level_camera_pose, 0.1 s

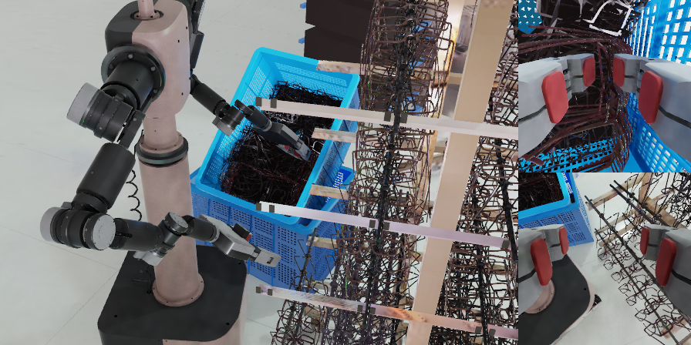R 6 1147 1277, 48 69 54, 67 11 -73, 105. L 178 1243 1938, 57 73 38, 70 -19 -69, 29. Camera 1821, 0 56 83, 100 0 0
R502787569548569554567511427105 L544811735557573538570481431029

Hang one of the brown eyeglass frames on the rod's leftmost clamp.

R502787569548569554567511427104 L543811736554574540572483433027
